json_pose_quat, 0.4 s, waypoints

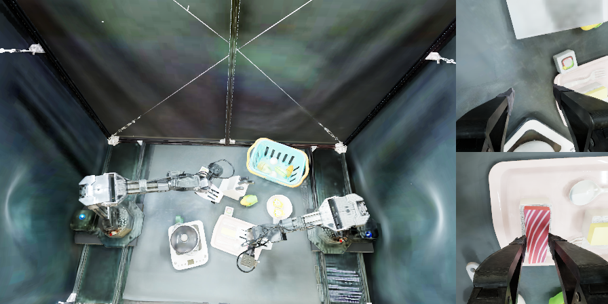R -57 -119 43, -1 0 -100, 31 95 0, 23. L 112 64 115, 7 -25 -97, -50 -85 18, 45. Camera -212 12 1258, 43 -1 -90, 3 -100 3
{"right": {"position": [-0.057, -0.119, 0.043], "rotation": [0.003, -0.156, -0.988, 0.000], "gripper": 0.023}, "left": {"position": [0.112, 0.064, 0.115], "rotation": [0.111, 0.959, -0.254, 0.066], "gripper": 0.045}}

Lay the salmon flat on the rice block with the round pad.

{"right": {"position": [-0.056, -0.118, 0.042], "rotation": [0.003, -0.158, -0.987, 0.000], "gripper": 0.015}}
